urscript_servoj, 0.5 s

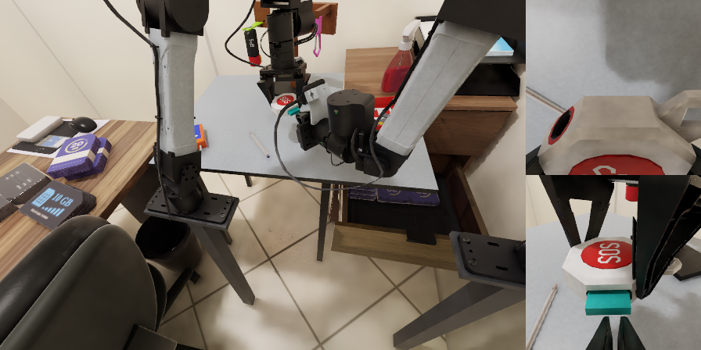R joints 67 119 40 69 24 0, 252 101 96, 73 66 -16, 68 -73 7, 7. L joints -25 114 94 -79 7 -21, 300 148 105, -20 -5 -98, -5 -100 6, 72. Camera -241 4 438, 62 29 -73, 28 -95 -14
servoj([1.1662, 2.0736, 0.6945, 1.2055, 0.4224, 0.0006]) # right
rq_move(236) # right
servoj([-0.4326, 1.9932, 1.6363, -1.3740, 0.1304, -0.3620]) # left
rq_move(68) # left

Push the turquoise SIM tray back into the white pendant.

servoj([1.1602, 2.0803, 0.7535, 1.1459, 0.4161, 0.0027]) # right
rq_move(237) # right
servoj([-0.4315, 1.9905, 1.6310, -1.3660, 0.1340, -0.3616]) # left
rq_move(176) # left
